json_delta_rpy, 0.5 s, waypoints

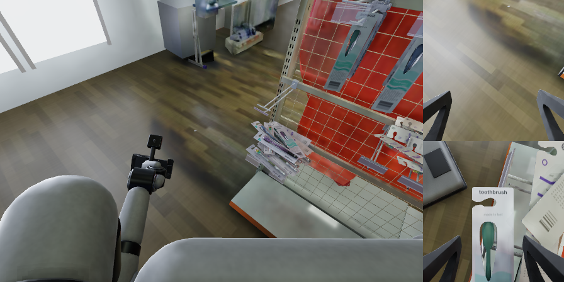R 329 -582 856, 21 43 -88, 90 -43 0, 61. L 538 271 693, 74 11 -66, -3 -98 -21, 89. Base. Camera 62 60 1305, 69 0 -72, 1 -100 0

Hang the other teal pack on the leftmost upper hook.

{"right": {"position": {"x": -13.7, "y": -8.5, "z": -20.7}, "rotation": {"roll": 0.6, "pitch": 3.1, "yaw": -0.4}, "grip": 0.64}}
